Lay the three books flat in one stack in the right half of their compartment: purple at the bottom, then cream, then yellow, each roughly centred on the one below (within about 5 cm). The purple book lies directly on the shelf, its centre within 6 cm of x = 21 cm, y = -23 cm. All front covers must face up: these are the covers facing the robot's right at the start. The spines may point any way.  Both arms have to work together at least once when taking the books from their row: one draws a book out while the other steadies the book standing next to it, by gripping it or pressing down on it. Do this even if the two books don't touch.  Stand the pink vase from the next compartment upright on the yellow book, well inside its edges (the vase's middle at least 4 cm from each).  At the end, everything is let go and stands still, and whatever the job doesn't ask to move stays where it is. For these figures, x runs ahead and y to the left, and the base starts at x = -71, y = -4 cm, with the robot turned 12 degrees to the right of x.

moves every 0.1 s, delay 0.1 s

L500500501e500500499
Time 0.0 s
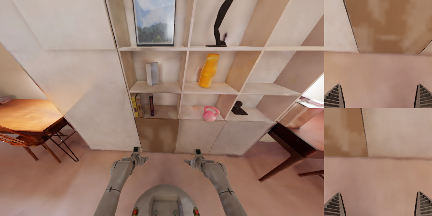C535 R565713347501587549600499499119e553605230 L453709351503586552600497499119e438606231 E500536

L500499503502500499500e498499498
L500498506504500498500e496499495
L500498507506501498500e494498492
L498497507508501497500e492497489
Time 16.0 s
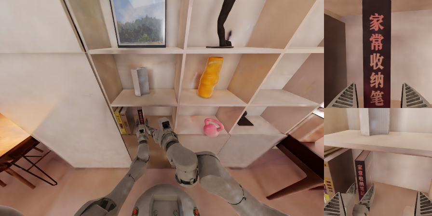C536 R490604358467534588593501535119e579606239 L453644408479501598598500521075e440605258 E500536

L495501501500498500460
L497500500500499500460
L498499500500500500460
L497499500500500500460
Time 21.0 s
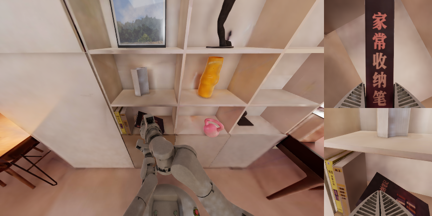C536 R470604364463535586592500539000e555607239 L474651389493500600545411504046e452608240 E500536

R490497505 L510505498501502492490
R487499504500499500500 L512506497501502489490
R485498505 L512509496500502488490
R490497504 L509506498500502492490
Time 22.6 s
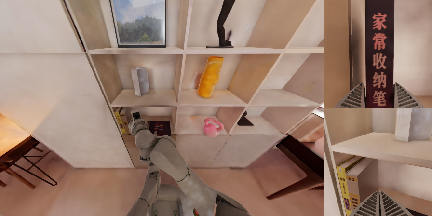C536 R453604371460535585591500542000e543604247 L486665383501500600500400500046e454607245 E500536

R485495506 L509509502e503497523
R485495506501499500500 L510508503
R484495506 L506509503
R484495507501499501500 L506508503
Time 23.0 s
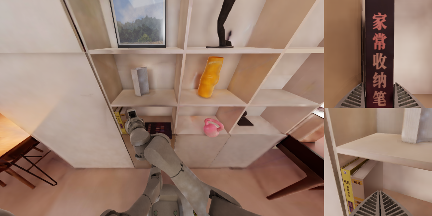C536 R447603373459535584590500543000e539602250 L489670383500500600500400500046e456606253 E500536

R490495505 L503504504
R490496504 L504500504
R487496505500499500500 L503500503
R484496506 L502500502500500500522
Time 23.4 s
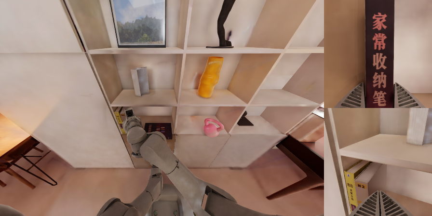C536 R442603374459535584590500544000e537601252 L490673383500500600500400500046e458605259 E500536

R484496506 L502499502500500500522
R490496504e500498511 L502499501500500500521
R490495504501499500500e501498512 L502499494498501500505
R489496507 L501498489497500500500
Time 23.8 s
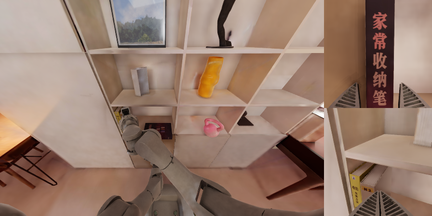C536 R438603375458535584589501545000e534599255 L490673384500500600500400500066e458605260 E500536

R485497506501498500500 L501500481496500501500e488506469
R483496505 L503502481496501501500e487504473
R483496505 L496502482496500501500
R483495505 L499502482496500501500
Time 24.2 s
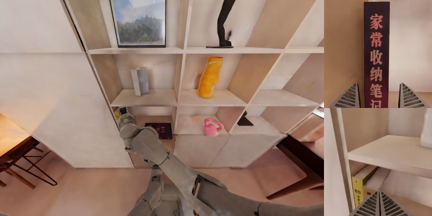C536 R433603378457535583589500546000e532598259 L490672379500505600499400505066e454607248 E500536

R484495505501499501500 L501501481496501501500
R486495505e498495513 L503500483497501500500
R486496506e498494515 L502500490498500500460
R488496509501499500500 L504501495499501501460
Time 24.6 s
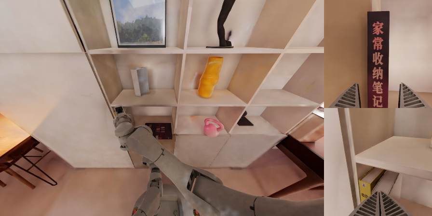C536 R427602379456535583588500547000e529595262 L489672373500510600499400510057e452608239 E500536

R486496508 L504500498500501501460
R484496507 L503500499500501500478
R484497507 L504500499500501500488
R486496506 L504500499
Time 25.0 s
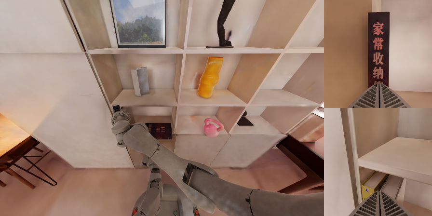C536 R422602382455535582588500548000e527592266 L489672373500510599500401510000e452608238 E500536

R489497507e500493515 L504500505
R491497509500499500500e502493517 L504500511499501500500
R495498514 L504499515498500500500
R494498512 L503498516
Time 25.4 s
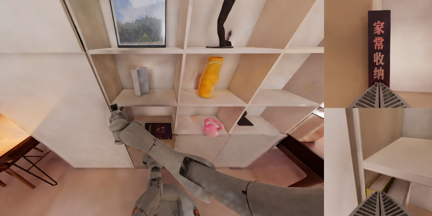C536 R418603385455535582587500549000e526589270 L489673375501512599500401512000e452608240 E500536

R491499510 L503496517
R491499511 L502497518499501500500
R492498511e501492515 L501498518
R495497508e504495515 L501497512
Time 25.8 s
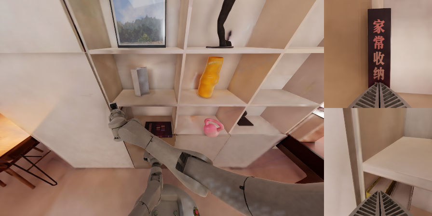C536 R415604388454535582587500549000e523587272 L490672380501513599500401513000e452608243 E500536

R499496511 L501499512499500500500
R497499511 L502500514
R494500510 L501498517498500500500
R493499510 L501498517
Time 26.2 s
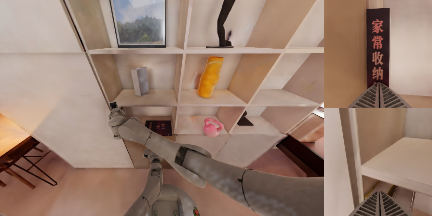C536 R413604392455535582587500549000e523584277 L490672385501515599500401515000e452607247 E500536

R494499511e500492512 L501496517
R494498511e501491514 L501498517499500500500
R497497514 L502499517
R499497510 L502498512
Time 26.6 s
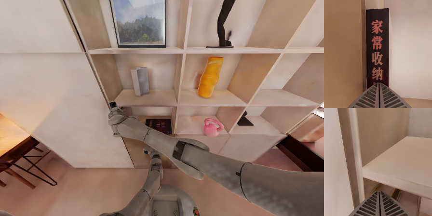C536 R411606394454535581587500549000e522581280 L490672391501516599500401516000e452607251 E500536

R497497503 L502494502
R498497501 L501491495
R498498500e506499508 L500490491
R499498500e507499509 L501492489
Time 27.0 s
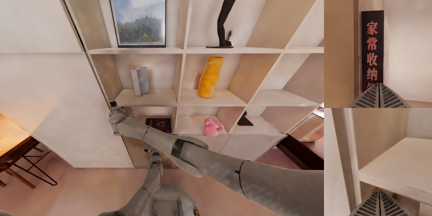C536 R410606396454535582587500549000e521579282 L489669393500516599499401516000e452607251 E500536

R504495506 L502493490
R502497504 L502494491
R500498501 L502494492
L502495493
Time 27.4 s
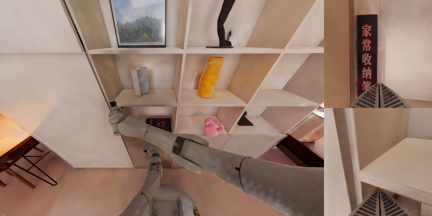C536 R410605397454535582587500549000e523579283 L489666390500516599499401516000e450607246 E500536

R500498501e505500506 L502496493
R500498501e506499507 L502496494
R503496505 L503497495
R503497503 L503498496499501501540
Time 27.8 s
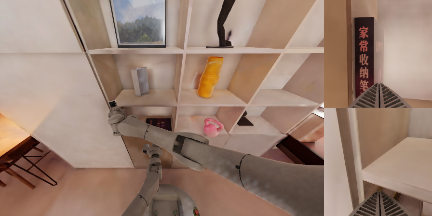C536 R410605396454535582587500549000e524578285 L488664388500517599499401517000e449608243 E500536

R502499502 L502497496499501501540
L501496496500500500540
L501497496500500500527
L502498496500500500518e496500499
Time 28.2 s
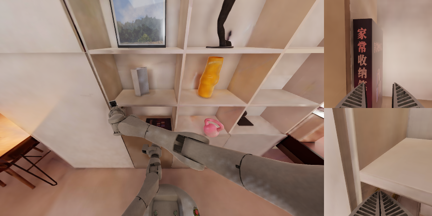C536 R410605397454535582587500549000e524578285 L488663387500517599499401517043e449608241 E500536

Re505499505 L502498496500501501508
Re505499506 L500498498
R502497504 L500498498
R502498502 L501499497
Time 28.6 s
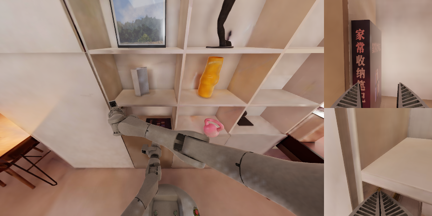C536 R410605396454535582587500549000e525578287 L487662386501517599500401517060e447608241 E500536

L502499497
L502499497
L502499497
L502499497
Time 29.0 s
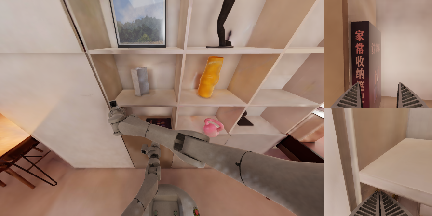C536 R411605397454535582587500549000e525578287 L487661385501517599499401517060e446608240 E500536

L502498497
L502498497
Re504499504 L502498497
Re504499505 L502499497
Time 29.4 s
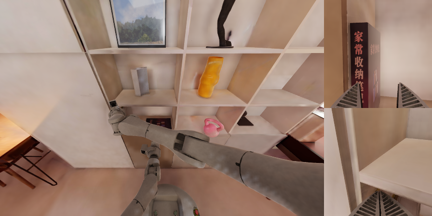C536 R411605397454535582587500549000e525578287 L487660385501517599499401517060e446607239 E500536

R501497503 L503499497
R501498502 L503500498
L503500498
L503500498
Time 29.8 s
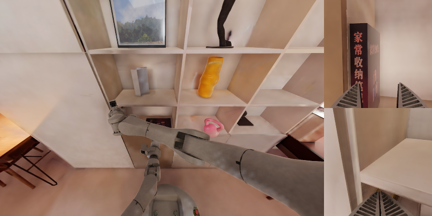C536 R410605397454535582587500549000e526577288 L486660384501517599500401517060e445607238 E500536

L503500499
L503501499
L503500499
L503500499
L503500499
L503500499
L503500499
L502500499
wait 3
L499501499e501500500
L494501499500500504500e498500499
L486502499500501509500e495499497
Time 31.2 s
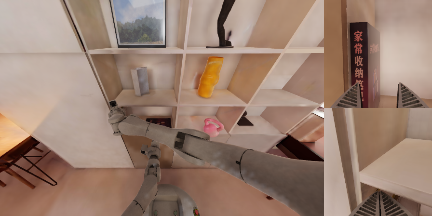C536 R410605397454535582587500549000e526577288 L487660384501517599500401517060e445607238 E500536

L476504498500501514500e491499495
L469506496500501518500e487498493
L464505495499501521500e485498492
L457505495499501524500e482497491
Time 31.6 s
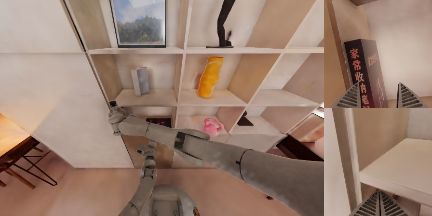C536 R410605397454535582587500549000e526577288 L478661383500517599523404517060e442607236 E500536

L454502495500501526500e480496490
L451500493500501528500e479495489
L449498492499501530500e478494488
L448494492499501531500e478493488
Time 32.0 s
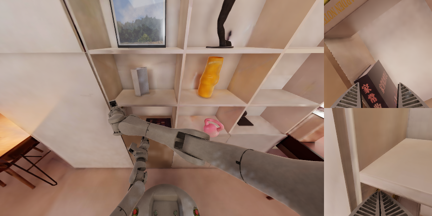C536 R410605397454535582587500549000e526577288 L460661381495516599558420516060e434605233 E500536

L451491492500500531500e479493490
L454489492501500530500e480492491
L455484493502500529500e480492491
L459483493502500528500e481491491
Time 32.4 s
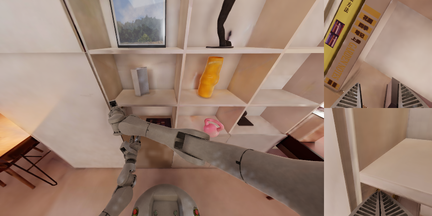C536 R410605397454535582587500549000e526577288 L442656379490511599587453515060e426603229 E500536

L465481493502500526500e483491492
L471481494502500523500e484492493
L477482495502500520500e487493494
L481484496502500516500e489494495
